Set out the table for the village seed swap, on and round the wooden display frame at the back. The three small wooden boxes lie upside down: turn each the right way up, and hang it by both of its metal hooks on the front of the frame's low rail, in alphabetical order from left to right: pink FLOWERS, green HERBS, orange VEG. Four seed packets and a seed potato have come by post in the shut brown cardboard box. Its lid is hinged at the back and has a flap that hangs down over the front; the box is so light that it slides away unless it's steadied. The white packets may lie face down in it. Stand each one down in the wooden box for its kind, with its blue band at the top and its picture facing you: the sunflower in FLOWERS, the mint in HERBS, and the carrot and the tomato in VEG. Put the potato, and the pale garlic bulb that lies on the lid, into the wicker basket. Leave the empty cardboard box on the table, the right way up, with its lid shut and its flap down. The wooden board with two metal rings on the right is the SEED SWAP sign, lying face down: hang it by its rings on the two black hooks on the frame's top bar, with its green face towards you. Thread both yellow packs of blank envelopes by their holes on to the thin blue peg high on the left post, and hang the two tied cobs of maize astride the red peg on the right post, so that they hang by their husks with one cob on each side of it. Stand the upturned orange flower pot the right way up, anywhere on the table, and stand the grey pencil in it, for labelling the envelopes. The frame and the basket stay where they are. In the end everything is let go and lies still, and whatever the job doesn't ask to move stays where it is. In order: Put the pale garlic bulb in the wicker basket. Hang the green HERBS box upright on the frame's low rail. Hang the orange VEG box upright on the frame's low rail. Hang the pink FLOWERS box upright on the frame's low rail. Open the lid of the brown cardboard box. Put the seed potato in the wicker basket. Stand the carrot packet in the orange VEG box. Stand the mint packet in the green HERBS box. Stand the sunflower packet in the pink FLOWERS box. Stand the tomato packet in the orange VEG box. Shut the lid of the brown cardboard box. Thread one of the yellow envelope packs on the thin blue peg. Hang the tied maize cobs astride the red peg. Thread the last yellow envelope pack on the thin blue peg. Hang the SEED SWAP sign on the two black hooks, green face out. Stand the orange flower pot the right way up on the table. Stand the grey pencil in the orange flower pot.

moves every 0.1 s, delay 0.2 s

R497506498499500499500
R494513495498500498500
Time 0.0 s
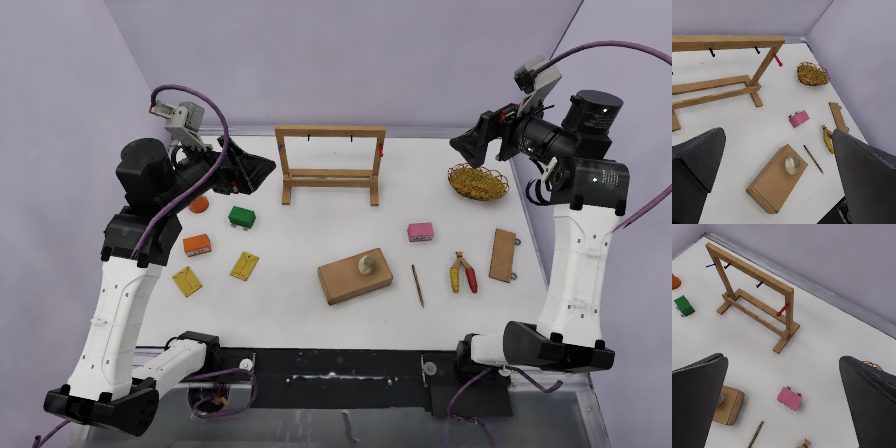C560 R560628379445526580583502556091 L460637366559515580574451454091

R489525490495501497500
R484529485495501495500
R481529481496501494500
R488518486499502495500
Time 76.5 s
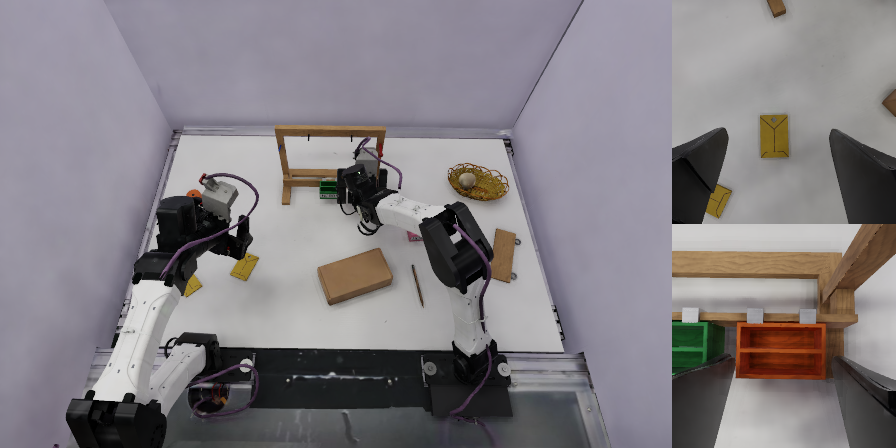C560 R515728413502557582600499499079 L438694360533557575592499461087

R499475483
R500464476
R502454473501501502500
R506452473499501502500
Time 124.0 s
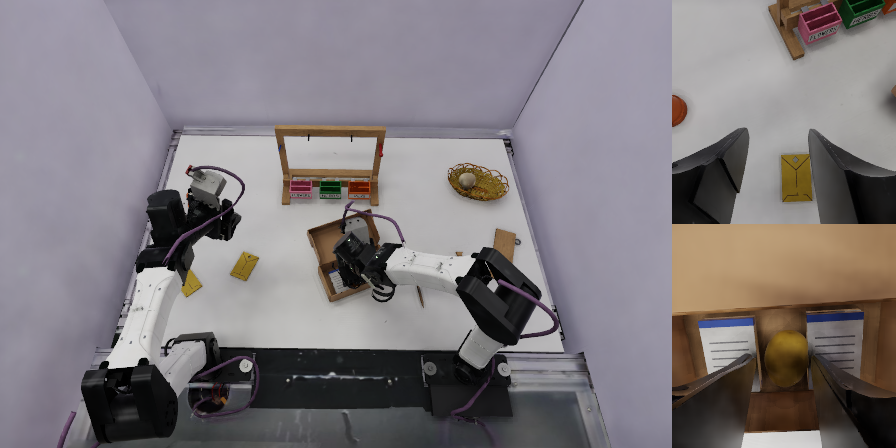C560 R511736351484584552595499530039 L433693372536543583592499461052

R501485497500500500490 L532514468489488499500
R503473496500501500490 L528521466486485499500
R505461495 L522527467484481499500
R503450496 L520528467484480500500
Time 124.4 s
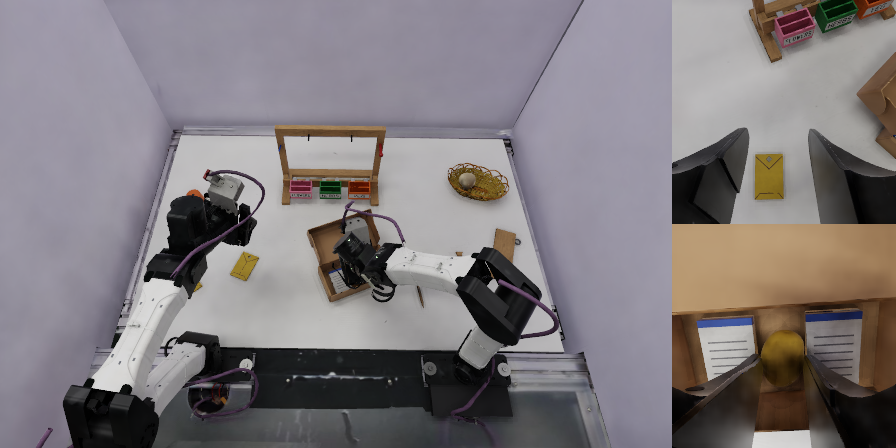C560 R512736351485584552595498530032 L445691366535544583592498462052

R510449501501503503490 L520525468485478501500
R521456504501504503490 L519520470486477501500
R532465505500506501490 L519517474488477501500
R537471507499506501490 L517516477489477501500
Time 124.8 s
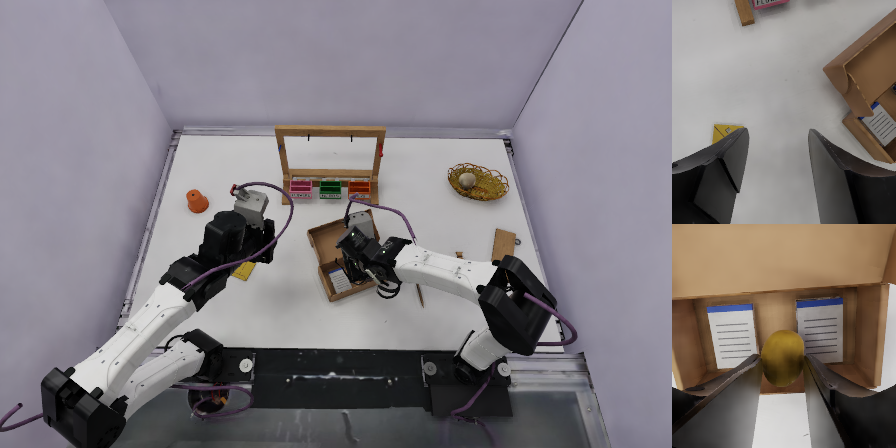C560 R514726351486584553596499529032 L457697356527555579596494471052

R539476506499505500490 L515519479489478502500
R541480506498504500490 L516518480490478502500
R531486502497502501490 L509514485493482502500
R532489500497501501490 L510516486493482502500
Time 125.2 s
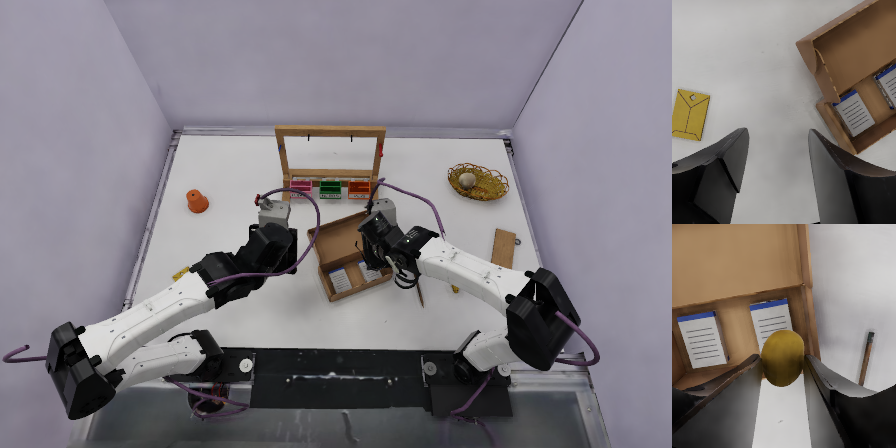C560 R526718355491583556598498518032 L468701349517564575599492485052

R533491499496501501490 L511517487493483503500
R538489501497502501490 L519518486492483503500
R529489500497500501490 L514517487493486504500
R528490501498500502490 L512518488493485504505
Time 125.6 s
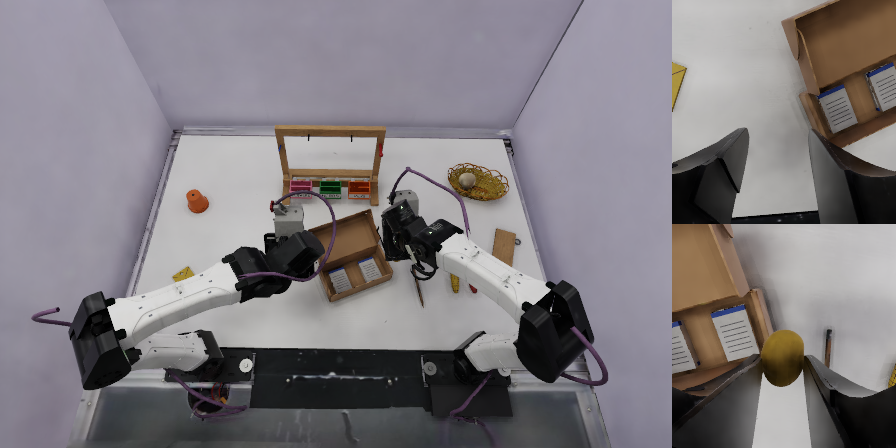C560 R538714359496583556599498511032 L476705345507571571600491499052

R528492503497499502490 L513518489493485504505
R534491507497501502490 L520521489492485504500
R525491505498500502490 L512519490494488505500
R521490508499499503490 L511520490493487505500
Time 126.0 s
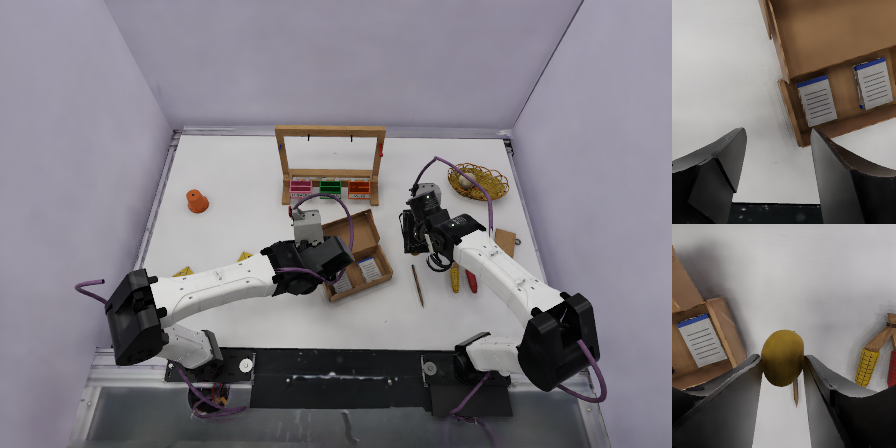C560 R550712362500583556600497505032 L485709343500576565599491511056

R520488514500499503490 L513519489492487505500
R527487521501500504490 L522522488490486505500
R518486519501499504490 L513521487491490505500
R514488524501498504490 L506520484490491506500
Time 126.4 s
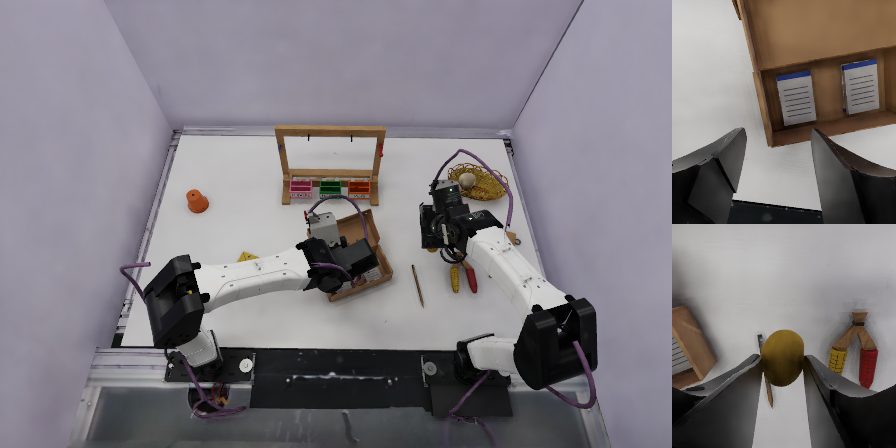C560 R561713365504585553600496499032 L494714343493580560597491523056

R513489529502498504490 L502516484491492506500
R519490535503499504490 L508515485491492505500
R515490529504499504490 L504515485492494506500
R512489533505499504490 L495513485493496507500
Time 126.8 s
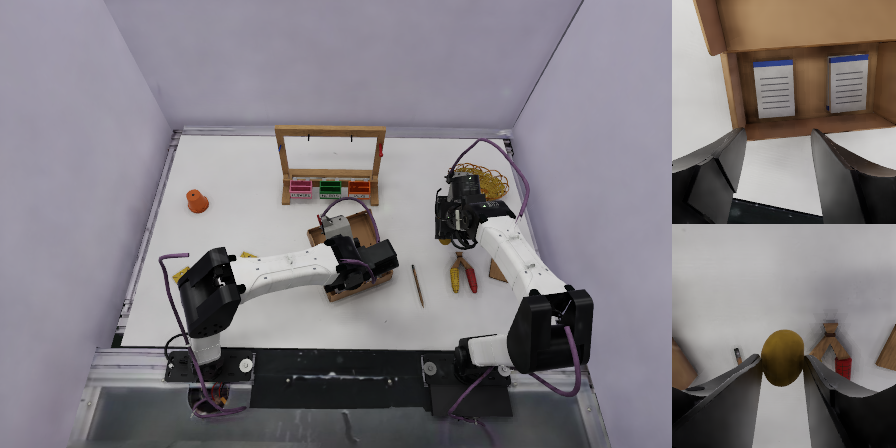C560 R570713370506586551600496495032 L502719342488584554594492533056

R511488538505498504490 L490509486494497507500
R516489546506500504490 L490506487495498507500
R513490539506499503490 L490506488495499507500
R513491538506499503490 L488507488496499507500
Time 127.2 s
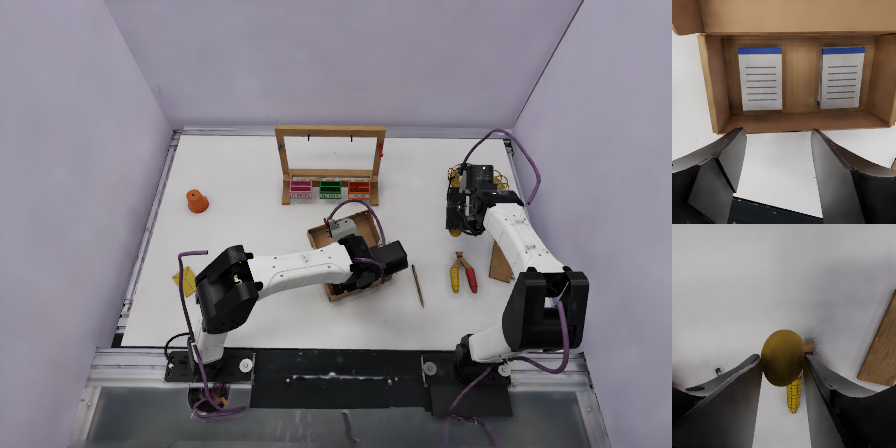C560 R578714378508586550599496491032 L505722341486586550593493537056

R514489540506499503490 L486506488496500507500
R519489547506501504490 L486505489497500507500
R515490540506500504490 L486505489497500508500
R515491539505500503490 L486505489497500508500
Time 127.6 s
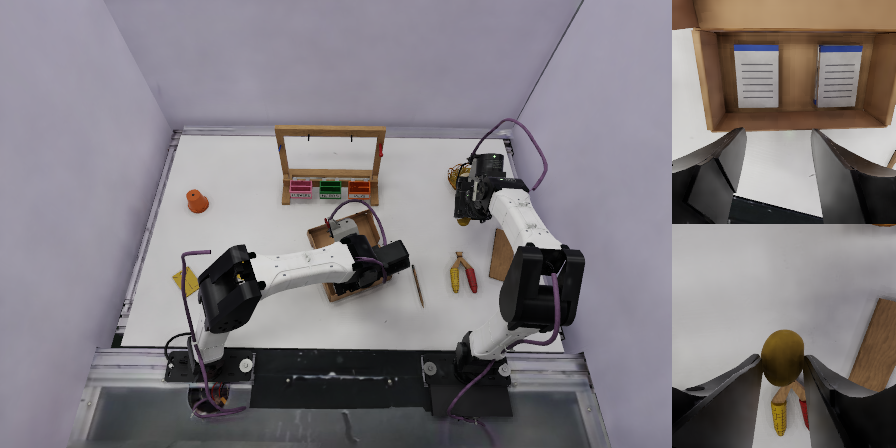C560 R586715387511586550599496487032 L506722341486586549592493539056

R514490539505500503490 L487504490497501507500
R519490546506501503490 L490503493498501505500
R515492536504500503490 L493502496499500503500
R515494533503500503490 L495502498
